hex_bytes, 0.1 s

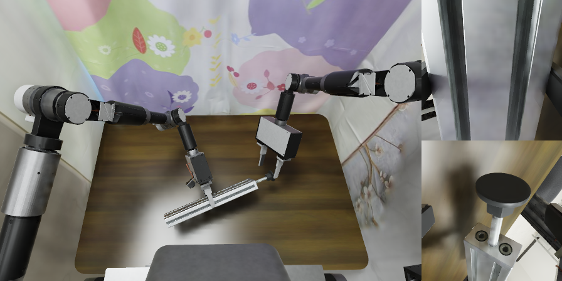R 197 755 306, -13 78 -61, 43 -51 -75, 72. L -2 772 199, 33 50 -80, -20 86 46, 59. Camera 904, 0 88 48, 100 0 0

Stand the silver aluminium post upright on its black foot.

8777ED7508CE84C7711E3800800800800800800C69
